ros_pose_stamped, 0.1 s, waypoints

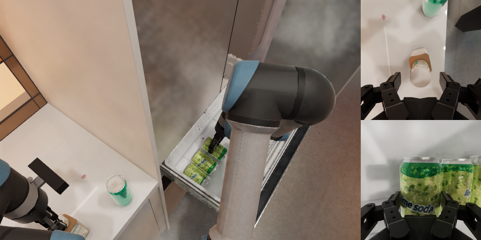R 521 -363 72, -10 31 -95, -52 80 32, 63. L 333 223 473, 0 -1 -100, -86 -51 0, 64. Camera 70 -8 1152, 50 -21 -84, -39 -92 0
right_pose: {position: {x: 0.5213, y: -0.3626, z: 0.0724}, orientation: {x: 0.274, y: -0.948, z: -0.164, w: 0.007}}
right_gripper: {position: 0.0630}
left_pose: {position: {x: 0.3328, y: 0.2232, z: 0.4732}, orientation: {x: 0.870, y: -0.494, z: 0.002, w: 0.002}}
left_gripper: {position: 0.0636}

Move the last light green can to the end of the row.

right_pose: {position: {x: 0.5213, y: -0.3626, z: 0.0626}, orientation: {x: 0.275, y: -0.948, z: -0.161, w: 0.007}}
right_gripper: {position: 0.0403}
left_pose: {position: {x: 0.3316, y: 0.2251, z: 0.4436}, orientation: {x: 0.871, y: -0.491, z: -0.003, w: 0.002}}
